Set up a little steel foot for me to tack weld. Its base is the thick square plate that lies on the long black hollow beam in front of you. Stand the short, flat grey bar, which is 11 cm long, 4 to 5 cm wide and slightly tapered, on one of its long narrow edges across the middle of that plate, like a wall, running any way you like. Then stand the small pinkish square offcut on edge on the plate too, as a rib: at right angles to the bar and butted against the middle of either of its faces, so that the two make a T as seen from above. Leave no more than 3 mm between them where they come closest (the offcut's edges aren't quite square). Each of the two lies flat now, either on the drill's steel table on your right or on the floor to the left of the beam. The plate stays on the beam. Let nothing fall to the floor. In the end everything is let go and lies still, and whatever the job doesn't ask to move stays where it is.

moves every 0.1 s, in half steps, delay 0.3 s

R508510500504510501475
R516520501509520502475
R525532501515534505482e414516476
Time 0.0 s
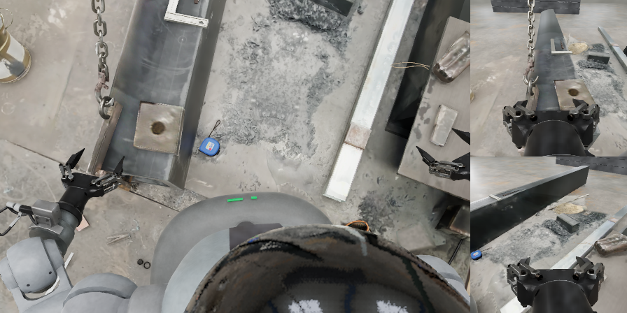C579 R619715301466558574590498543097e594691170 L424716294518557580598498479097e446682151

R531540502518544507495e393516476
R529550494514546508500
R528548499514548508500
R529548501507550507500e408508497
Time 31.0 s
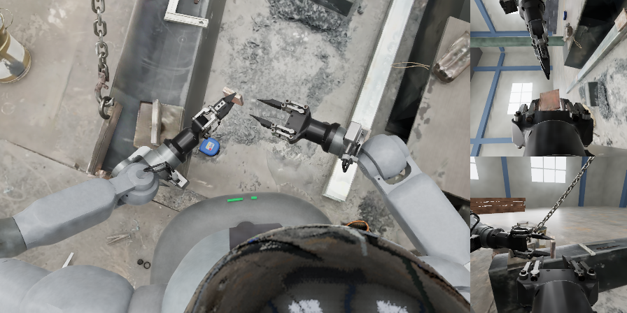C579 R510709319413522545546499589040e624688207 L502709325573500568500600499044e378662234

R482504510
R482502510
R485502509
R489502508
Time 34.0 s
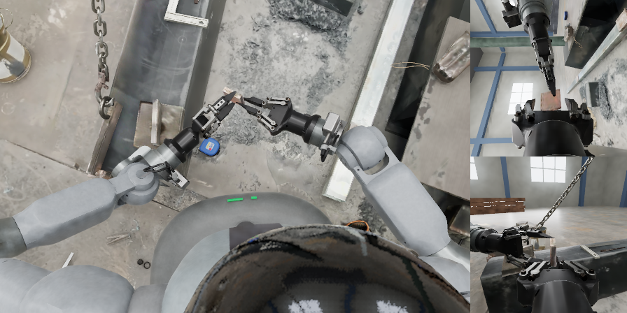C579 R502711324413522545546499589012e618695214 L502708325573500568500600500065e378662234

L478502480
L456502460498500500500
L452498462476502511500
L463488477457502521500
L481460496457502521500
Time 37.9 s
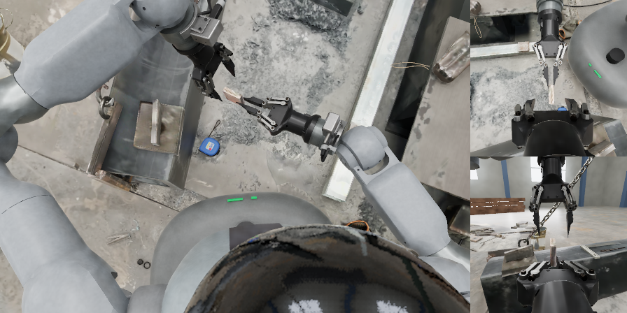C579 R502711324413522545546499589012e618695214 L498703325535592484455502411065e400637283

L507514493e503480504
L509516492e503472504
L505512495
L505512495
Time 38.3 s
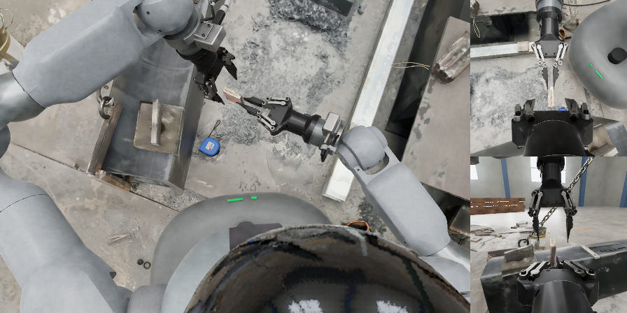C579 R502711324413522545546499589012e618695214 L499706325535592484455502411065e400632283

L507510495
L505510493e503480504
L503506493e503478504
hold
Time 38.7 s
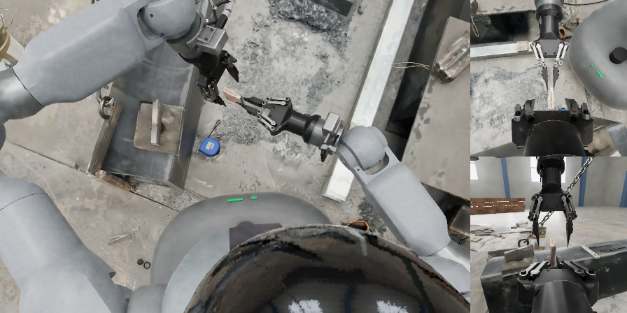C579 R502711324413522545546499589012e618695214 L499708325535592485455502411065e401629284

L504500497
L504500497
L504500497
hold
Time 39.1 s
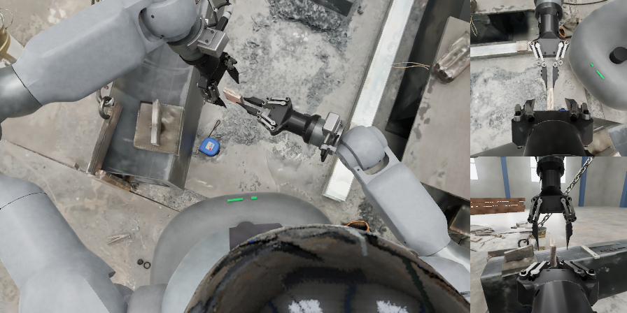C579 R502711324413522545546499589012e618695214 L499709324535593484455502411065e401627284

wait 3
L500500500500500500460
L500500500500500500460
L500500500500500500460
L500500500500500500464
L500500500500500500475
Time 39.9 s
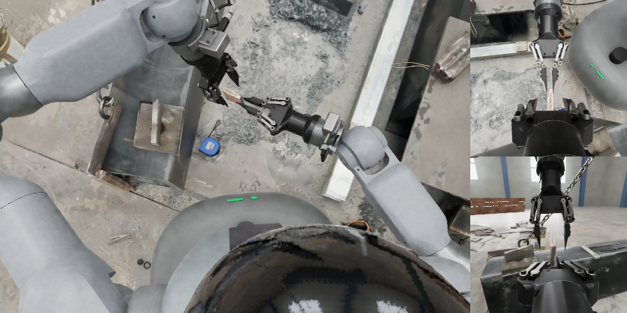C579 R502711324413522545546499589012e618695214 L500709324535593484454502411037e401627284

L500500500500500500489
L500500500500500500489
L500500500500500500488
hold
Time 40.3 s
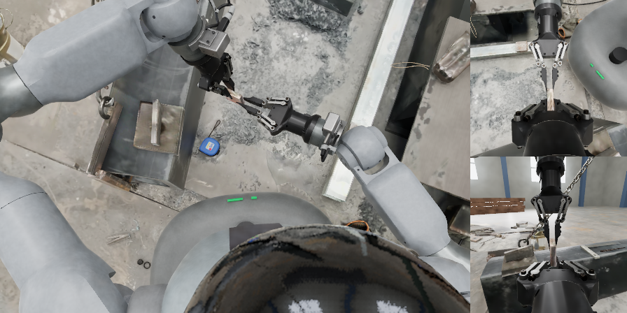C579 R502711324413522545546499589012e618695214 L500709324535593484454502411012e401627284

hold
hold
hold
R500500500500500500528
R500500500500500500528
R500500500500500500524
R500500500500500500508
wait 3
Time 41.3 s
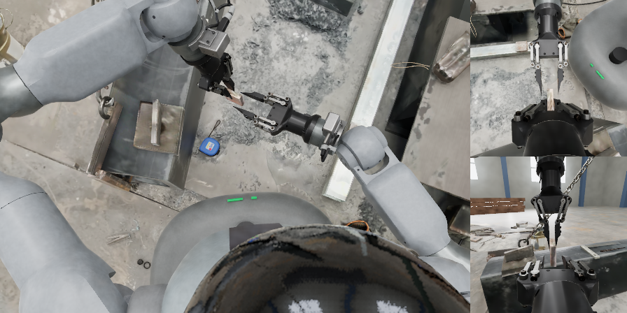C579 R502711324413522545546499589039e618695214 L500709324535593484454502411012e401627284

hold
R511498494
R520494488
R537492481 L478492512
R546490477 L454484523e483474485
R552490476 L412482529502492500490e458470461
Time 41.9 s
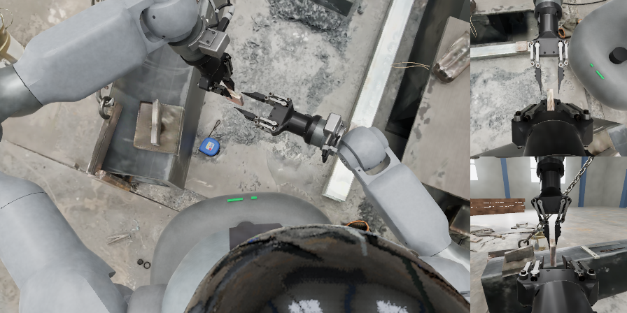C579 R504711323413522545546500589040e619693212 L500709324535593484454502411012e400626283

R552488476 L387484526502486502490
R550488476 L376498500502478502490
R550488476 L382504478502474502490
R545490481 L381512464503472504490
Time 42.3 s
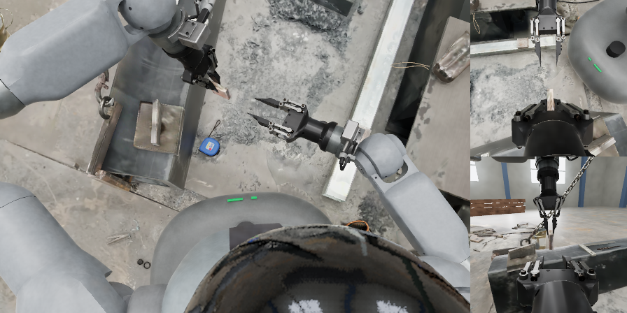C579 R512709318413521545546500589040e624687207 L488706328535592486456503410012e395624279

R538492485 L387510463505472503490
R526496489e506484480 L386514461504472501490
R517496491e501492485 L386516461504472501490
R509496496 L399542464504476501490
